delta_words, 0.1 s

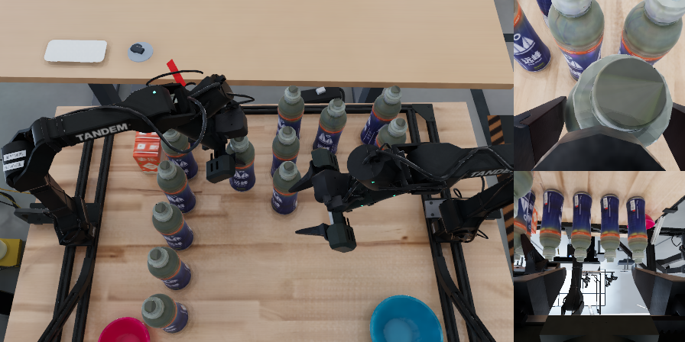R 68 724 256, -82 56 -10, 12 1 -99, 79. L -50 797 423, 57 82 4, 7 0 -100, 63. Camera 1018, -1 91 42, 100 1 0

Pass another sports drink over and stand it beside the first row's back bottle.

R right 0 open 1 L left 18 down 14 away 77 ccw 1 tipleft 1 close 41
